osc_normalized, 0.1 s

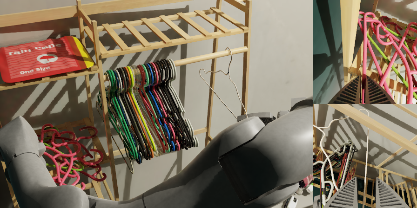R 459 -285 72, 82 52 -24, 1 -43 -90, 37. L 689 383 17, 57 -8 -82, 8 -99 15, 8. Camera -220 573 824, 68 -50 -54, -59 -81 0

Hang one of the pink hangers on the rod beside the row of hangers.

[0.000, 0.000, 0.000, 0.000, 0.000, 0.000, 0.36, 0.000, 0.000, 0.000, 0.000, 0.000, 0.000, 1.00]
